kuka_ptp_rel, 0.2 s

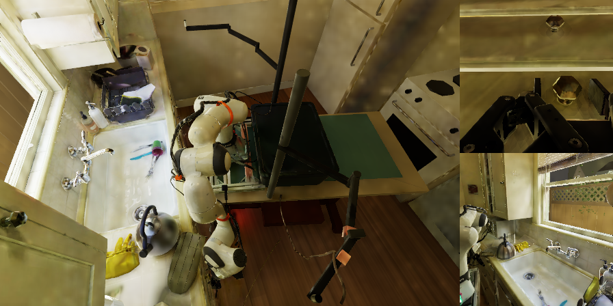R joints 73 69 15 -88 -76 140 134, 90 627 28, 43 8 -90, -19 98 0, 55. Camera -10 757 1273, -3 -58 -81, -100 4 0

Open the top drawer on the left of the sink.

PTP_REL {A1 0.05, A2 -0.05, A3 -0.17, A4 0.00, A5 0.29, A6 0.27, A7 -0.01}
